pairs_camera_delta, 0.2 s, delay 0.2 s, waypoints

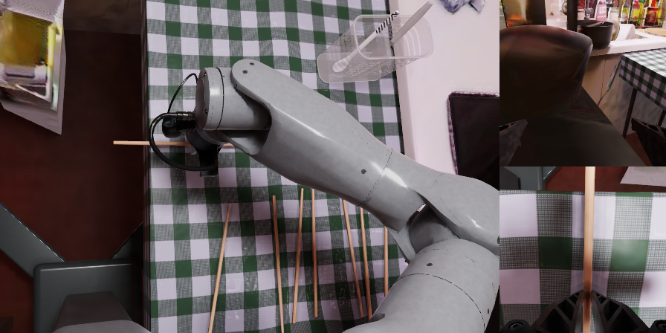R -94 -41 864, -31 16 94, -6 -99 15, 5. L -582 18 527, 20 -83 53, 91 36 21, 83. Camera 857, 31 -15 -94

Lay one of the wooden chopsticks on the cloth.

R: position x=-3 y=-1 z=+8 rotation rx=-0.1 ry=+0.2 rz=+0.0 grip=-5
